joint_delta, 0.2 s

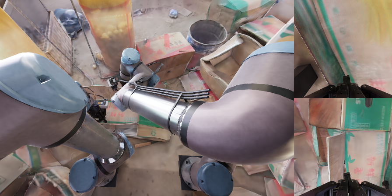R joints -39 -111 -108 -39 101 -35, 445 169 271, -2 28 -96, -100 3 3, 0. L joints -50 -101 -139 -57 89 148, 273 301 151, -34 -32 -88, 91 -33 -23, 0. Camera 82 0 945, 42 3 -91, 3 -100 -1

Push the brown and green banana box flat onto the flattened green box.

R498492467553500498499 L526519465518513524499
